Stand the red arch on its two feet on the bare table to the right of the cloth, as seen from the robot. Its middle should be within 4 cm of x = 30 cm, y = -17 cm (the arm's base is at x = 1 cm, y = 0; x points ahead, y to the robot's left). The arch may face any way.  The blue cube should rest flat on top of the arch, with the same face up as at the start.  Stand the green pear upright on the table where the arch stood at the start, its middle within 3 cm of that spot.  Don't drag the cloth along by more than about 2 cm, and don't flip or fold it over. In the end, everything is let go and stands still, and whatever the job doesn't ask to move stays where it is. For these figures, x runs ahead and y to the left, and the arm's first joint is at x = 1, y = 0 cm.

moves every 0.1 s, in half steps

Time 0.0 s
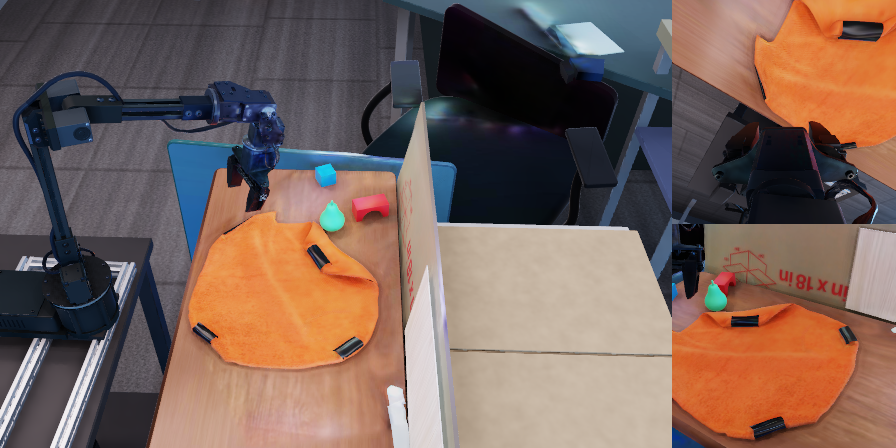C544 R465677450476597496448490585051

R527506511501504494500
R553510523503508488500
R569516529502512484500
R548514521501508490500
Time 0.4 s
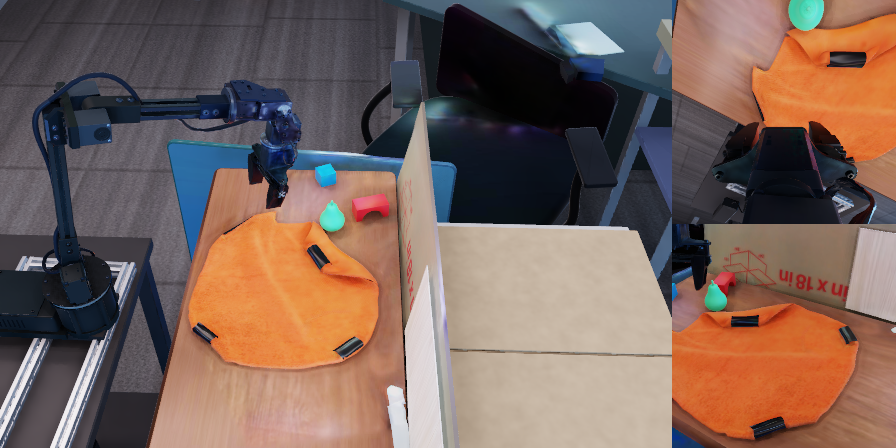C544 R474679453482598499451492587051

R547514521503508490500
R561516524502512486500
R569518527502512484500
R548514521501508488500
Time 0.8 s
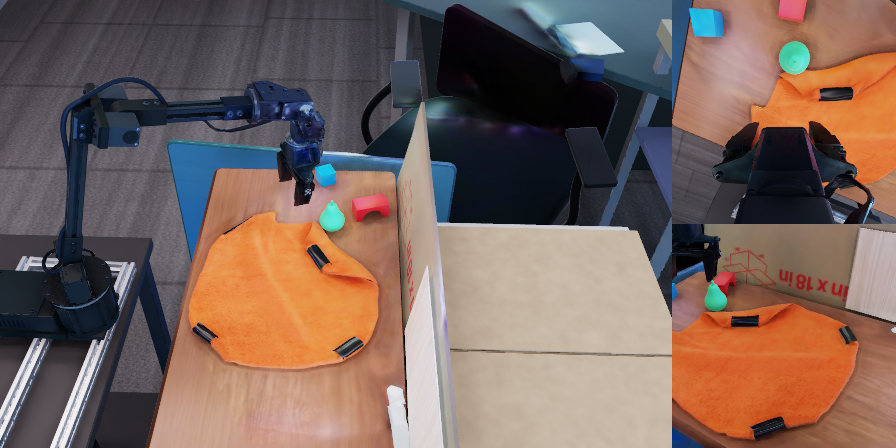C544 R485681458491600502458494590051

R548514519501508488500
R561514522501510486500
R569518529502510484500
R549516523501506490500
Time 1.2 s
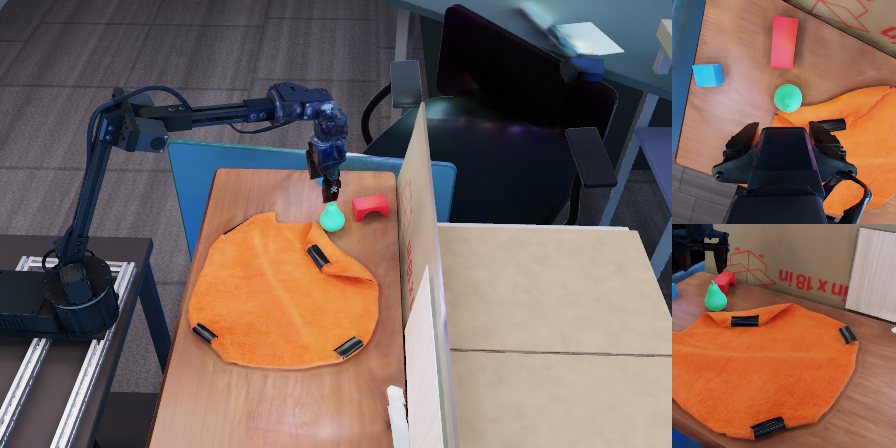C544 R497684462501600504464496593051

R546516519501506490500
R551516523501508488500
R551514523501508488500
R538516520501506490500
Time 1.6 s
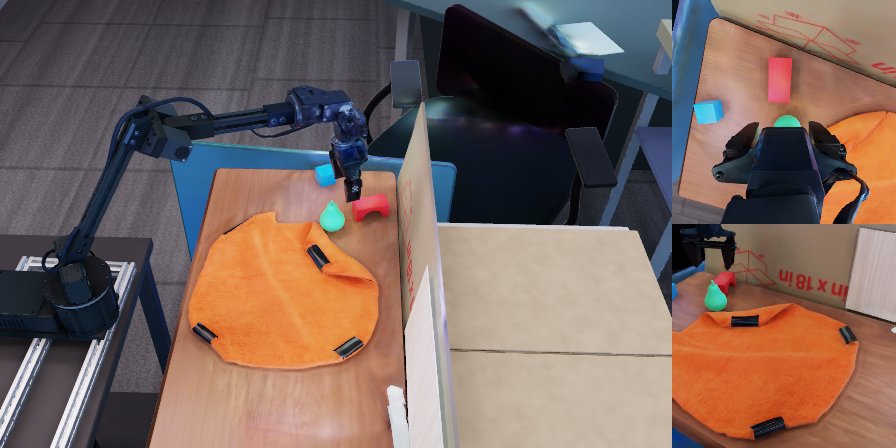C544 R507686466509600505470498595051

R530514517501504492500
R517508510
R513506511500502496500
R513508509
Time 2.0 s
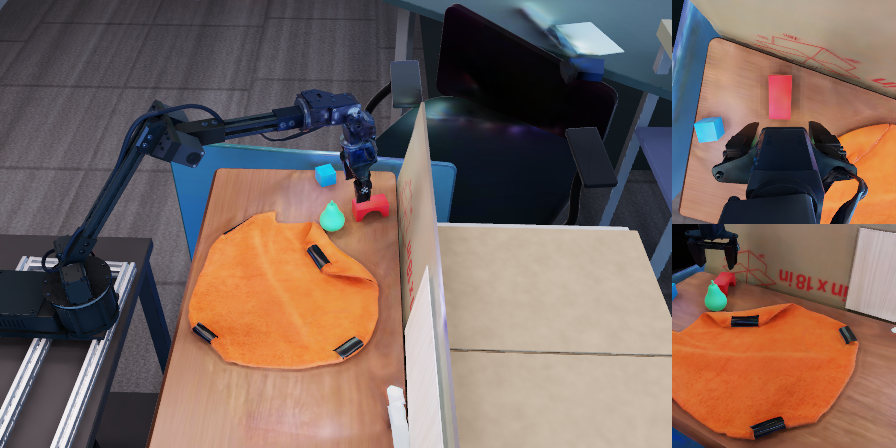C544 R511688467512599505472498596051

R513508509499500494500
R511508509
R511506509500502496500
R511506509500502496500
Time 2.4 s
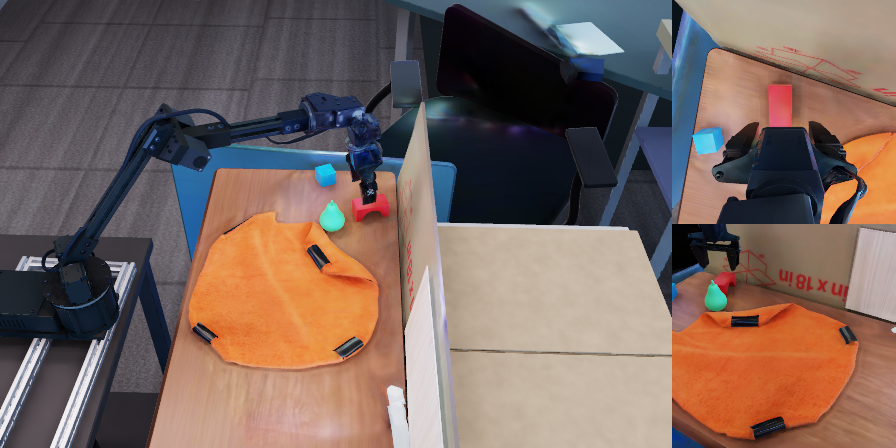C544 R513690468514599505473499596051

R511506509500502496500
R507502507
R503500506
R500496504
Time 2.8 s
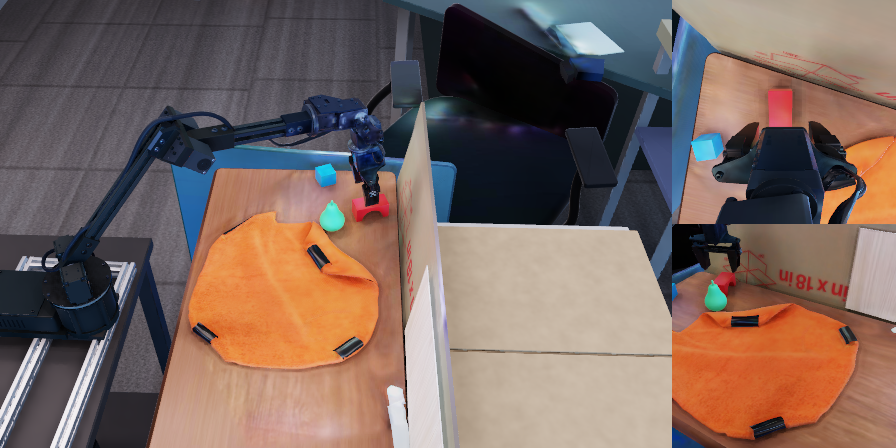C544 R514691469514599505474499596051

R498496504
R498496504
R500496504
hold
R500496502
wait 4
R502518502
R502536504
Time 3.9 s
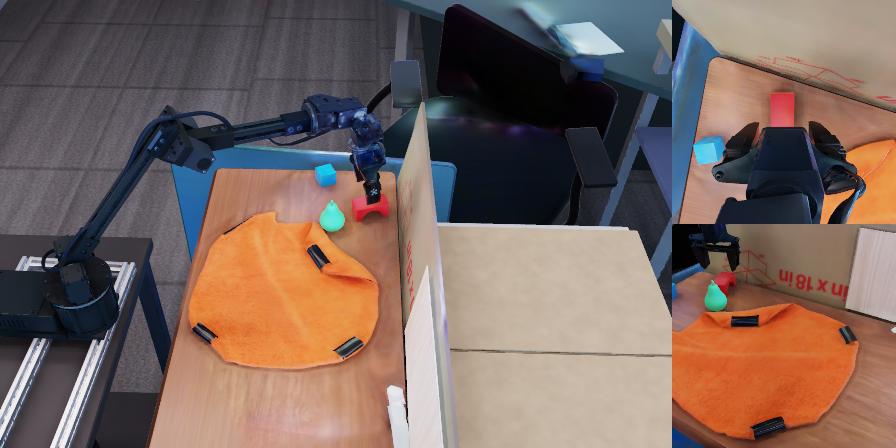C544 R516691470518598506474499596051

R502538504
R498540502
R496530500
R498526498
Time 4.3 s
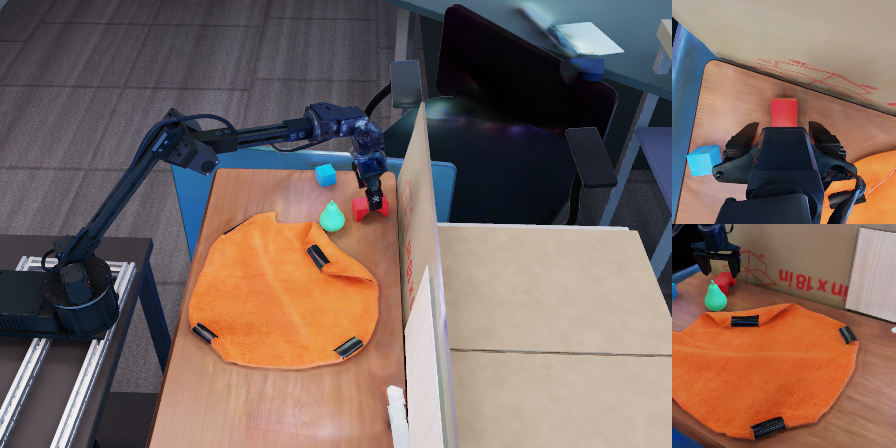C544 R516696470518598506474499596051

R500524498
R498524500
R498526498
R498528496
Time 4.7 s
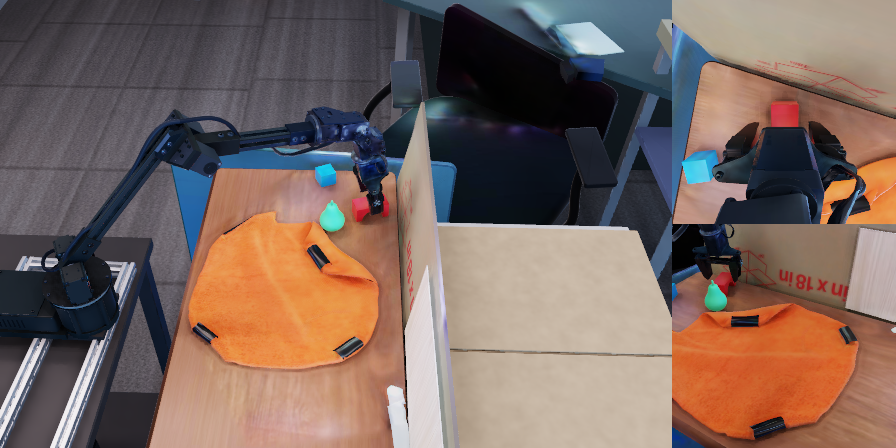C544 R517699471518598506474499596051

R498528498
R498522496
R496516498
R496510498
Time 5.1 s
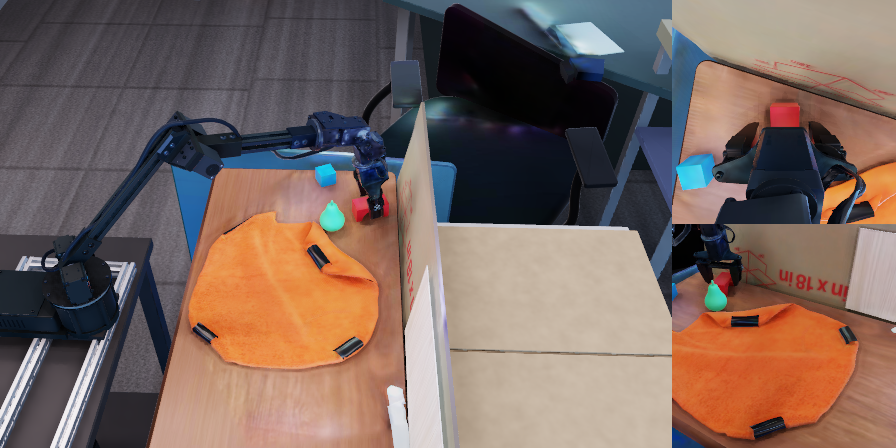C544 R517701471518598506474499596051

R498508496
R496508498
R498508498
R498508498
R498508498
R498504498
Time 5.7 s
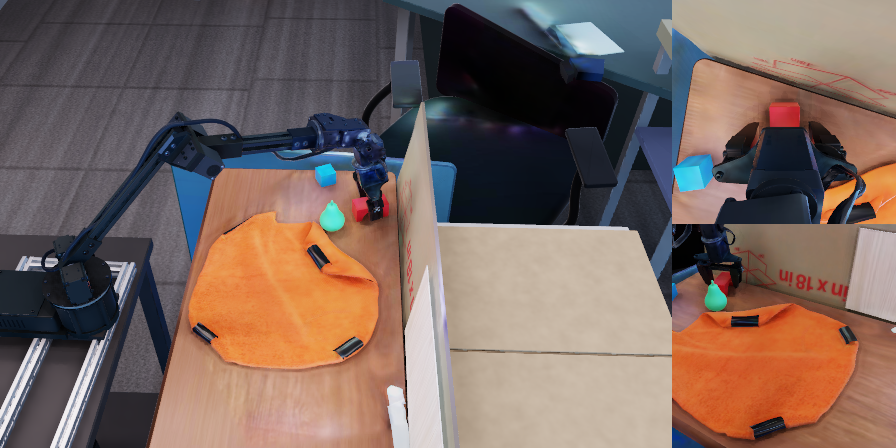C544 R517702471517598506474499596051

hold
R500502500500500500464
R500502500502500500464
R500500500502500500477
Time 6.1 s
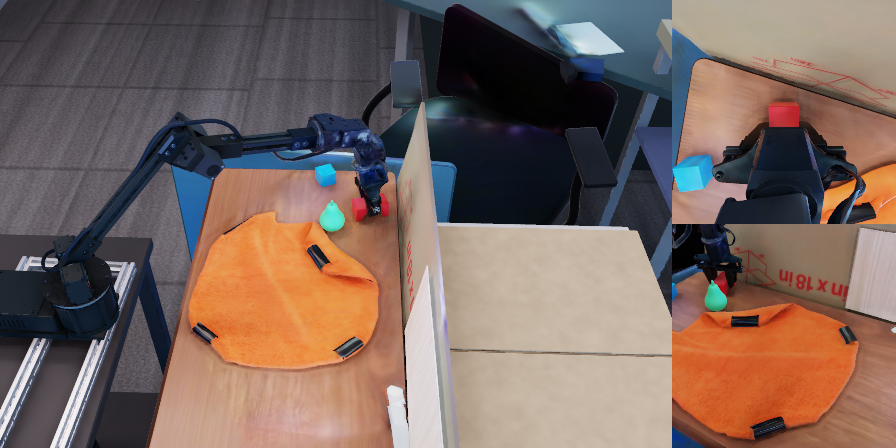C544 R517702471517598506474499596029

R500500498500500500488
R500500500500500500488
R498502500500500500488
hold
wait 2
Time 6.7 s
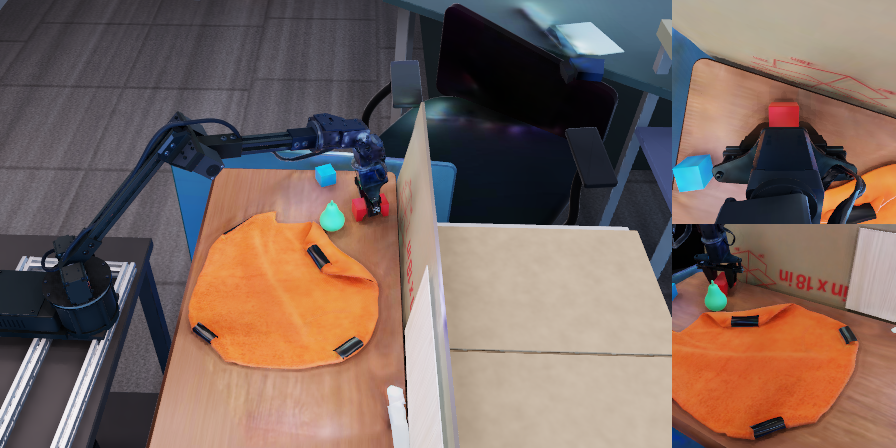C544 R517702471517598506474499596029

hold
R500452498
R500408496
R494398485502498500490
R497396476505496493490
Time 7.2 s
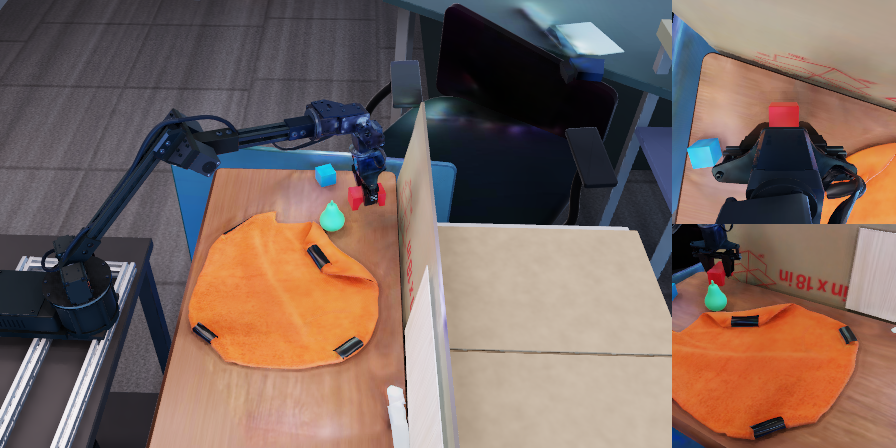C544 R515693469514599504472500596029

R487418453501496494490
R481442432
R484460445
R488476445504500496490
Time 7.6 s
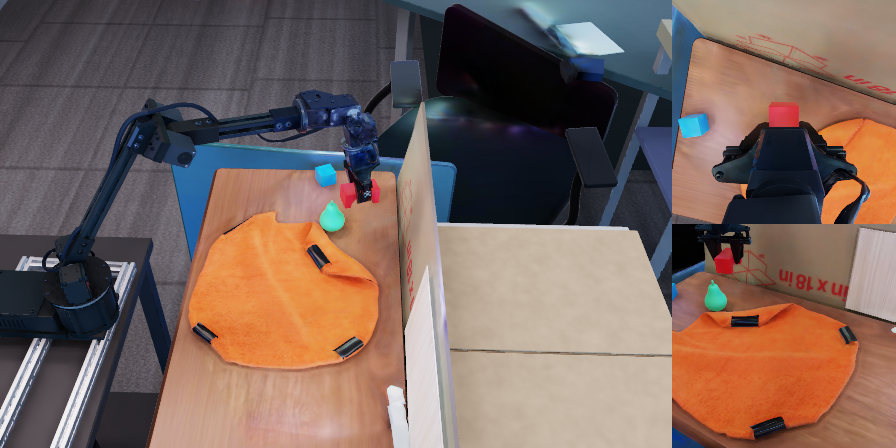C544 R511684459514599503471501596029

R481488436504498496490
R476490424
R488482445
R488484447501500494490
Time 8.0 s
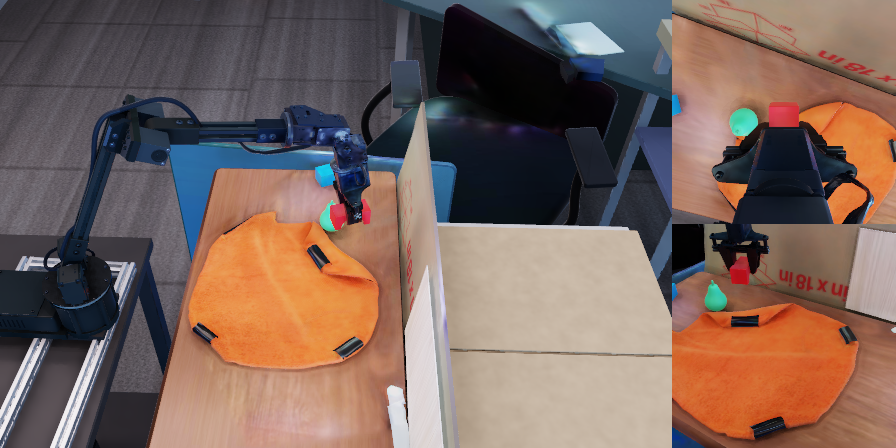C544 R507685448514599504469501595029

R482492440502496496490
R476496428
R488490445503502494490
R488490445501502494490
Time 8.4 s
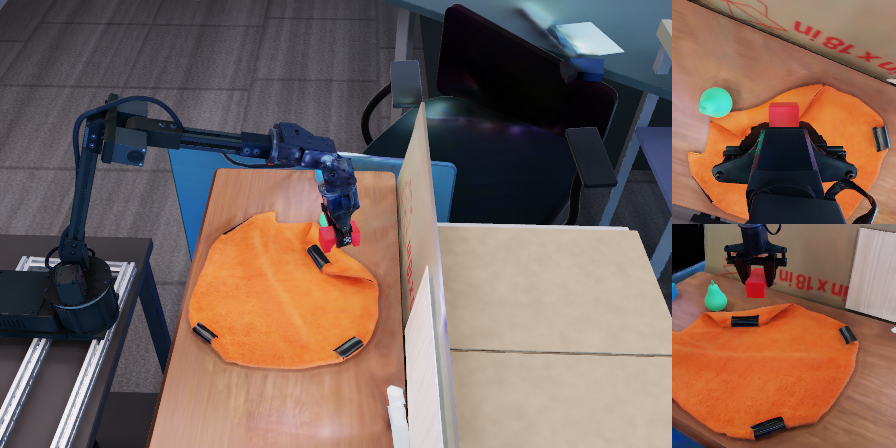C544 R502687437514599504467501594029

R481492438
R476498428
R488490445
R486492445502502496490
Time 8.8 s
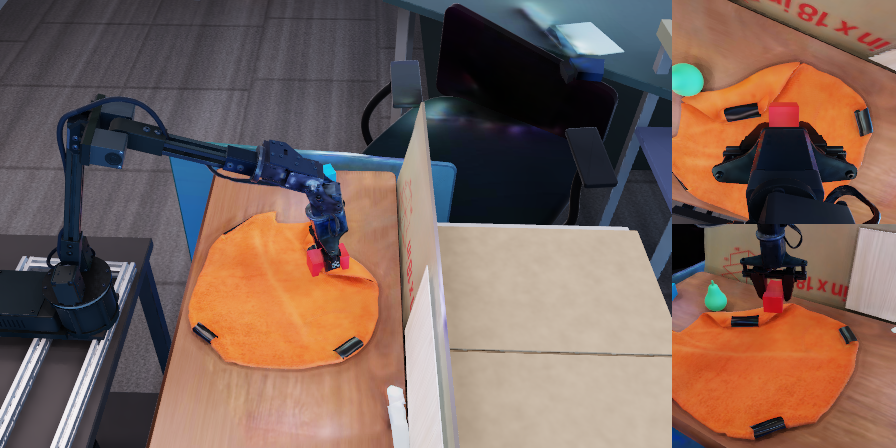C544 R498689427514599504466501594029

R481496438
R476500424502500496490
R488492443
R486492445
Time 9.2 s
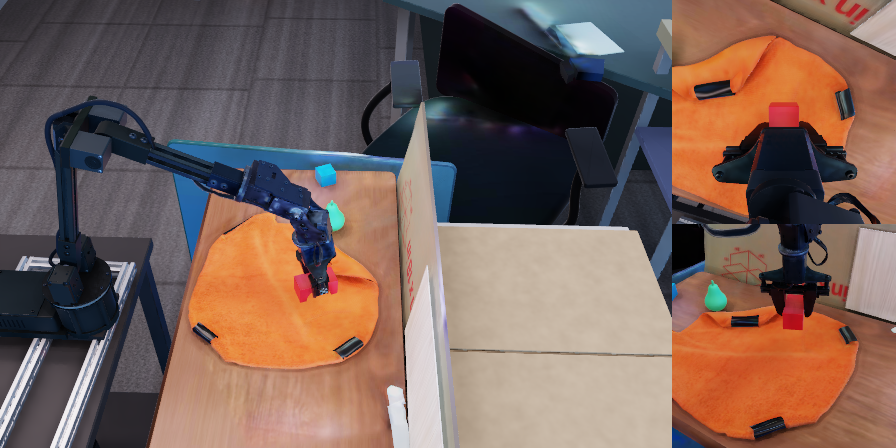C544 R494690416513599505464500593029

R481496438502500496490
R476500424
R486496441
R486496443
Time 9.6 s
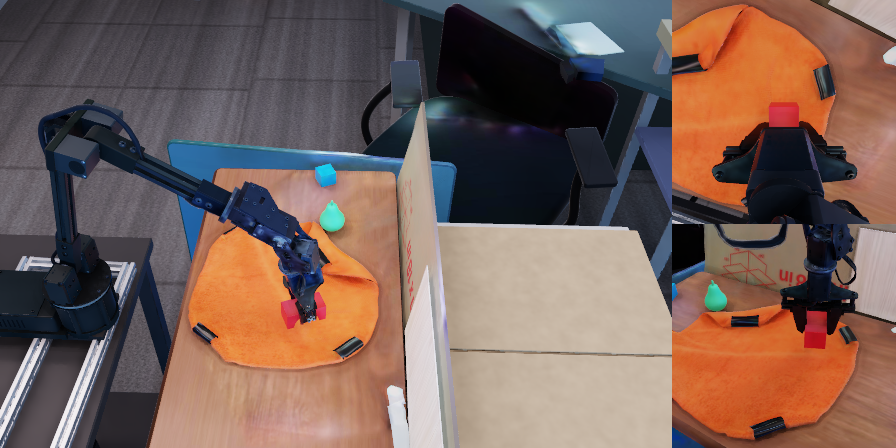C544 R489692406513599506463499593029

R481498436500500496490
R474502422
R482498444
R484498443500504496490
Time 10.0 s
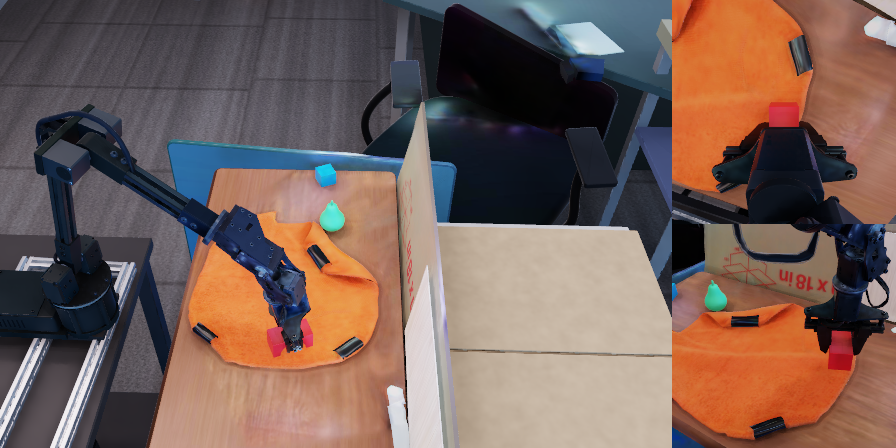C544 R485693395513599507462499592029

R481498436
R474504422500500496490
R480502444
R483508450
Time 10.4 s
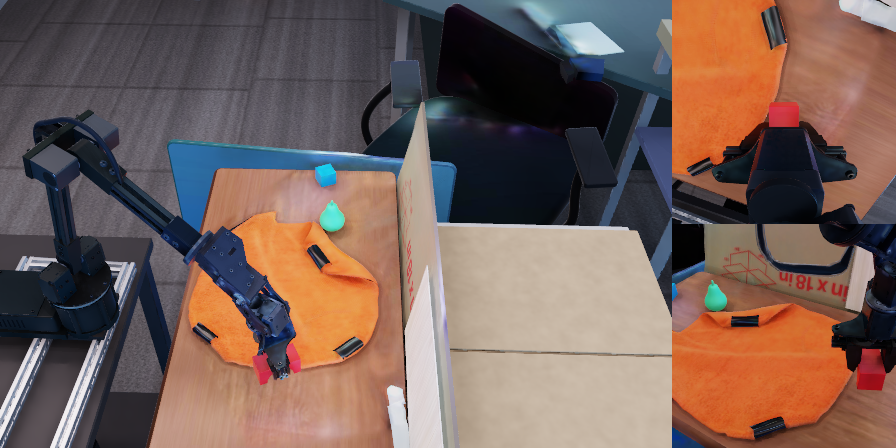C544 R481693384515599506460500592029

R485512451
R483516452
R485514457
R493506471502502498490
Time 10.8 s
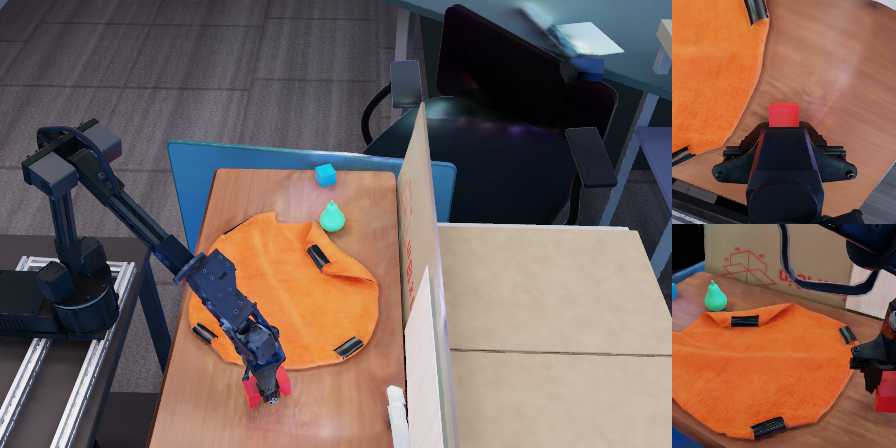C544 R478697377514599507460500592029

R498510480
R501514486
R503512488
R501512488
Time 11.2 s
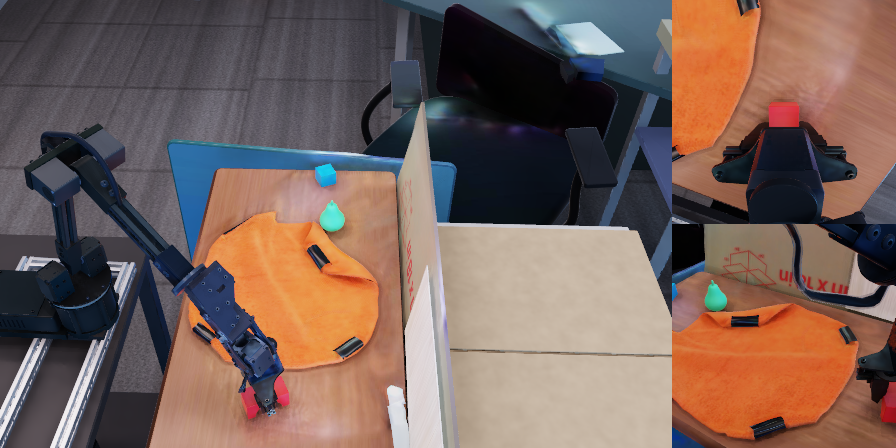C544 R477699375515599507460500592029

R499512490
R499514492
R497514492
R501508494
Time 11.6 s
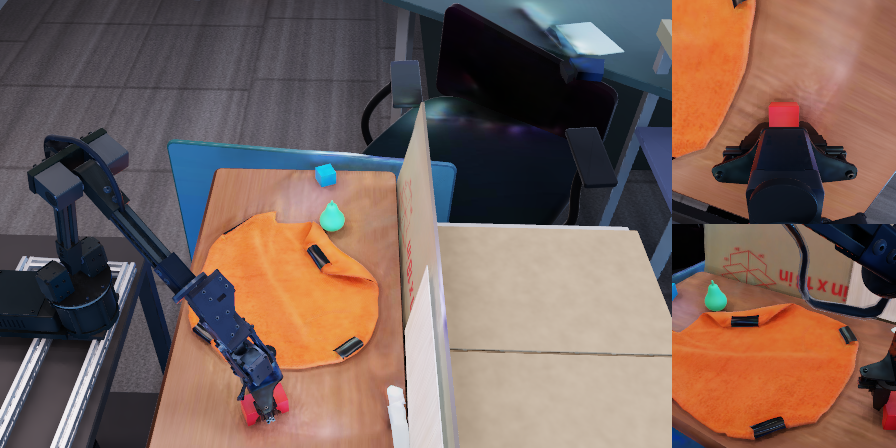C544 R477702374515599507460500592029

R501502494
R502502496
R500502496
R502502496
hold
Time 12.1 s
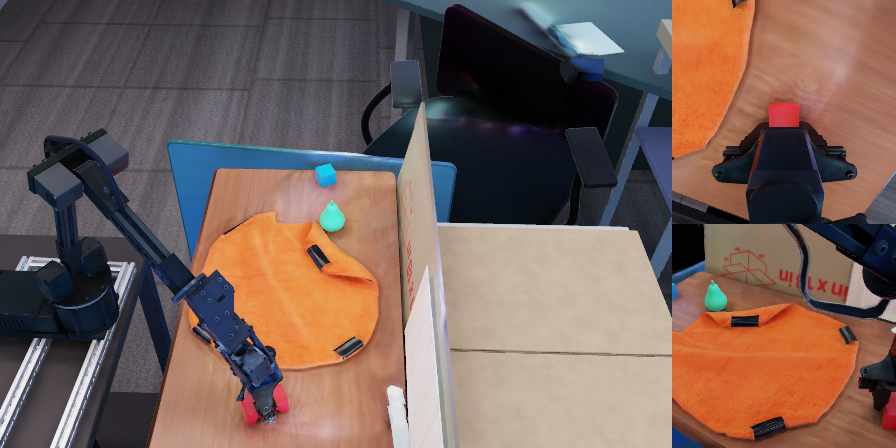C544 R477702374516599507460500592029

hold
hold
R500500498498498500524
R500500498498498500524
R500500500500498500517
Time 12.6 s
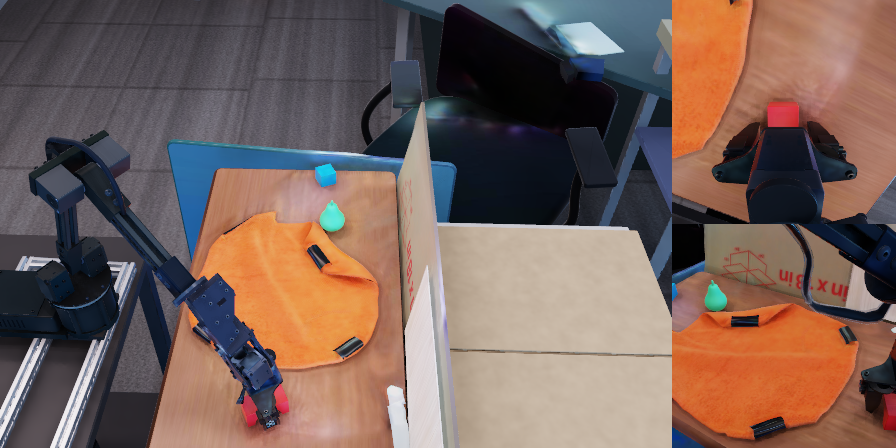C544 R477703374515599507460499592050

R502494500
R500496500
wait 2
R502458500
R500422502
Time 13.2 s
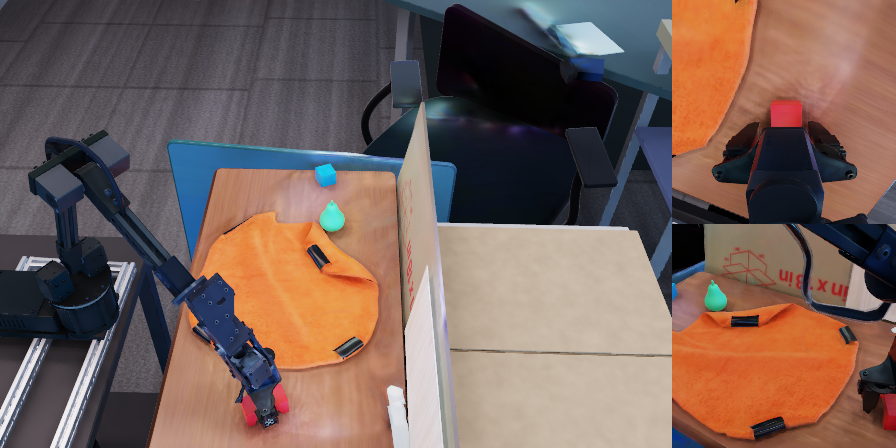C544 R476701375514599509459497591051

R505426528
R513440551
R514466573
R515478585
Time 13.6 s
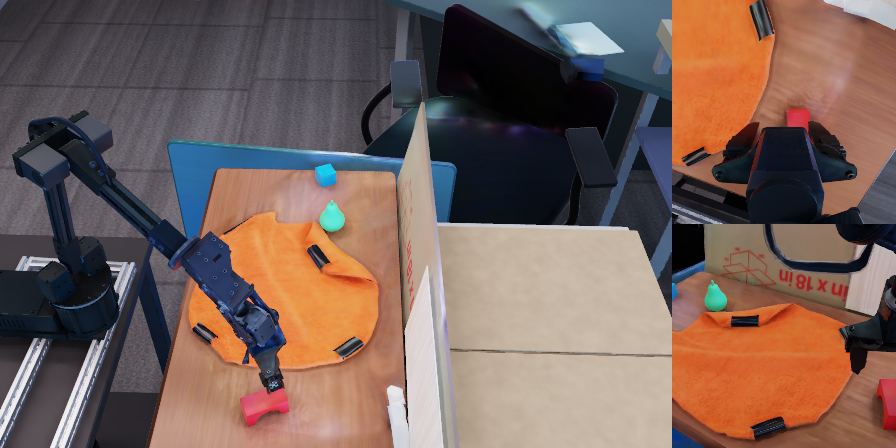C544 R479690382517598507462500593051

R511488587
R509490567
R509490567
R510494573
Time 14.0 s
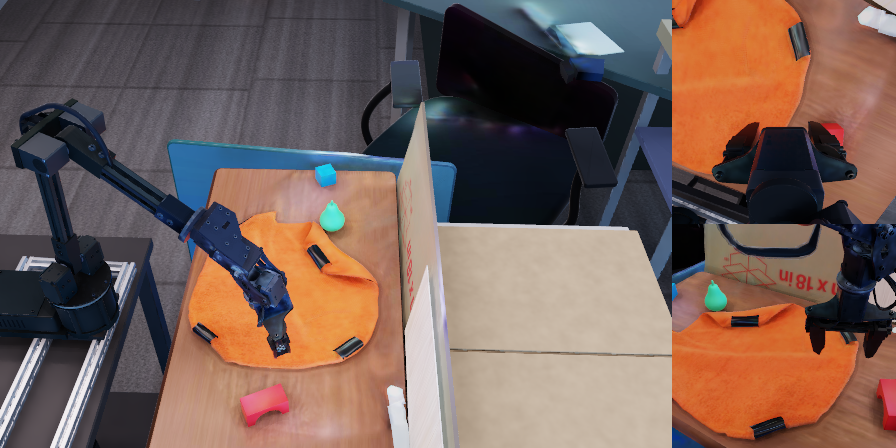C544 R480689395515598509462498593051

R513494585
R511494565498494498500
R509494565498494500500
R510494573
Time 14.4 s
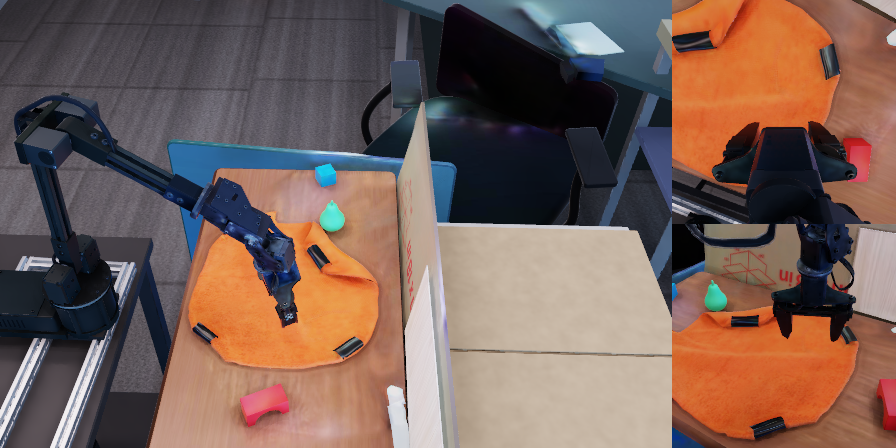C544 R482689407514599508462498593051

R511494585
R507494566500494498500
R509492565500494496500
R510492573
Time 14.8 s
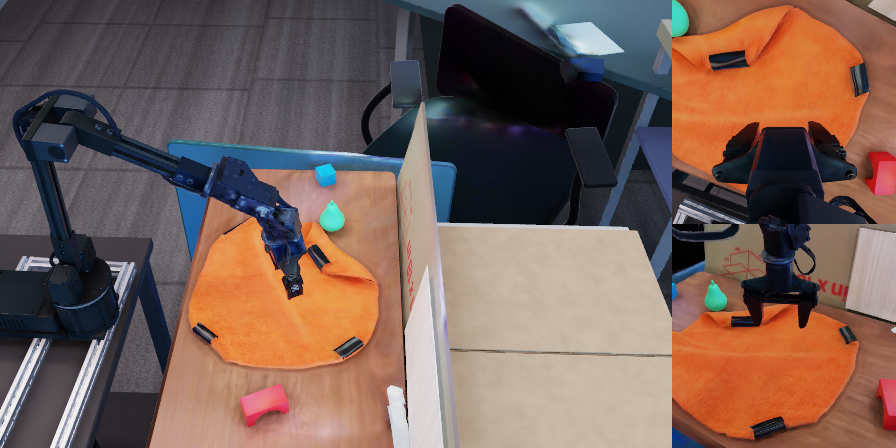C544 R484688419514599508462498593051

R513492585
R509494565500494498500
R511492567500492498500
R512492573
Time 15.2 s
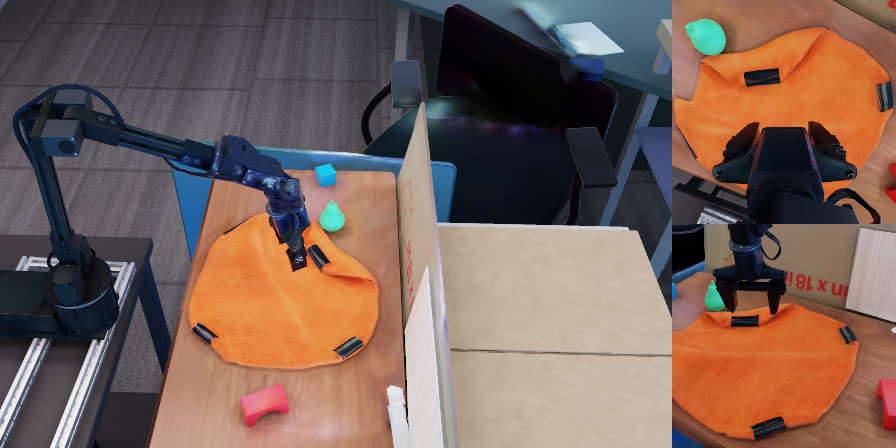C544 R485687431515598508461498592051

R513494585
R507500568
R507498566
R508498572
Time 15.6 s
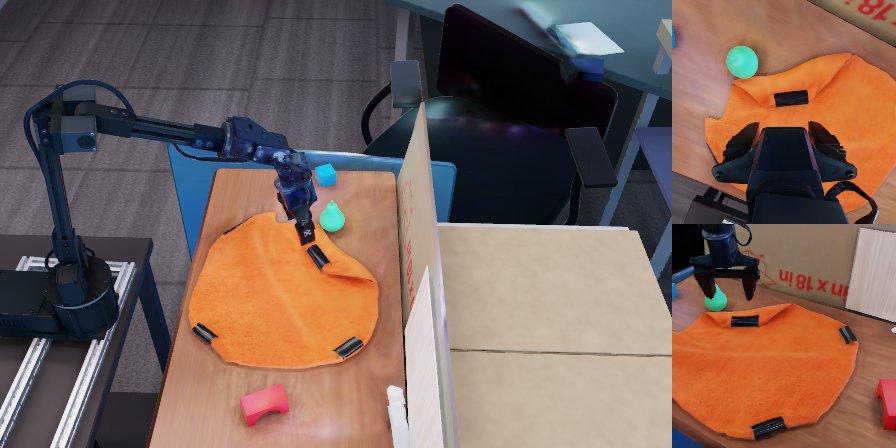C544 R488686443517598509461499592051

R509498584
R503500566
R501502566498494502500
R506498574
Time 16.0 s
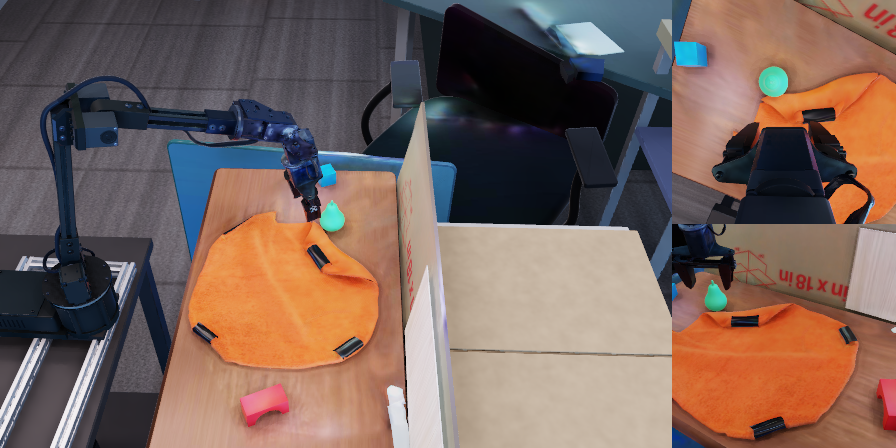C544 R490685455517598509460499592051

R507498584
R501502564
R501502564
R506500572
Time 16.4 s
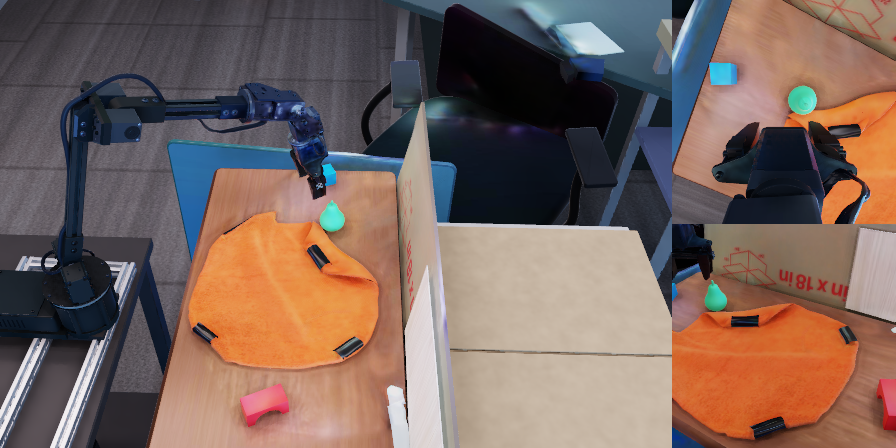C544 R492684468517598509460498592051

R507500584
R499506562
R500510558
R502510554
